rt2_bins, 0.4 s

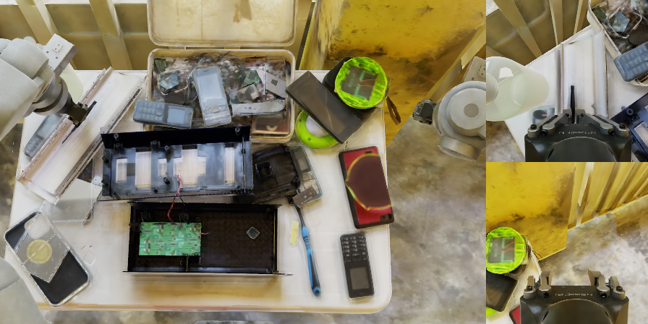R 491 -333 127, 31 -16 -94, -46 -89 0, 59. L 563 334 46, 14 -10 -99, -58 -82 0, 7. Camera 89 40 1244, 29 -1 -96, -4 -100 0

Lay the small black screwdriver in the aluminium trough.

0 128 128 128 128 128 128 105 128 128 121 128 128 128 255
